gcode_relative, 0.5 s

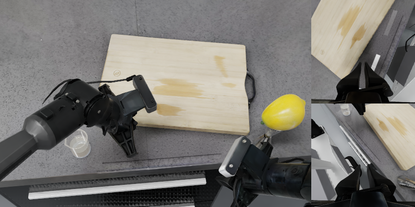R 117 -131 54, 37 49 -79, 80 -60 0, 19. L 248 58 57, 27 -29 -92, -93 -34 -17, 7. Camera -103 31 711, 53 -5 -85, -8 -100 0

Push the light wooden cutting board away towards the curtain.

T1 G91 G1 X81.6 Y5.7 Z-4.2 A-13.0 B9.3 C-15.6 S5.4
T2 G91 G1 X-1.2 Y-1.0 Z0.4 A-0.3 B0.0 C-0.2 S6.4
